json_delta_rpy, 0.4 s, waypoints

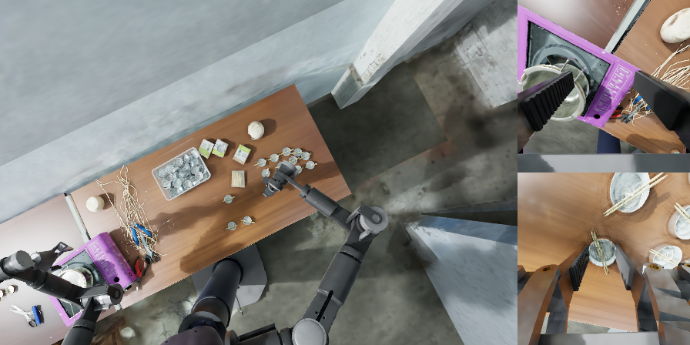R 450 -449 19, 0 0 -100, 46 -89 0, 36. L 455 431 203, -4 4 -100, 67 -74 -6, 74. Camera 436 -383 1431, 7 -2 -100, -33 -94 0

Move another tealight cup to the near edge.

{"right": {"position": {"x": -0.3, "y": 0.5, "z": 15.0}, "rotation": {"roll": 0.0, "pitch": 0.0, "yaw": -0.1}, "grip": 0.46}, "left": {"position": {"x": 0.5, "y": 1.7, "z": 1.7}, "rotation": {"roll": 0.1, "pitch": -0.1, "yaw": 0.1}}}
